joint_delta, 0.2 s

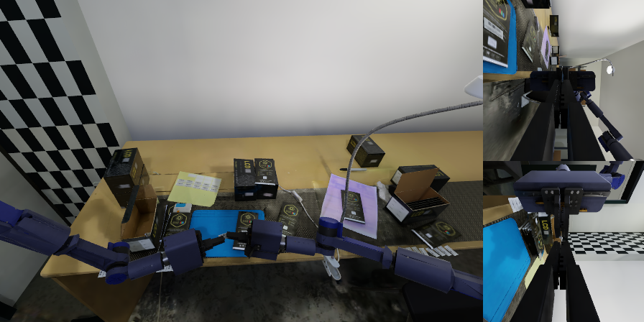R joints -23 71 6 -69 -1 -34 -38, 519 33 155, 14 99 0, 0 0 100, 1. L joints -15 67 63 -93 90 64 95, 502 65 155, 37 -93 -1, 0 -1 100, 1. Base. Camera 170 0 744, 77 0 -64, 1 -100 1

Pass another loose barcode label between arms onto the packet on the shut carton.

R500500500500500501500499 L500500500501501502500521 B500500500
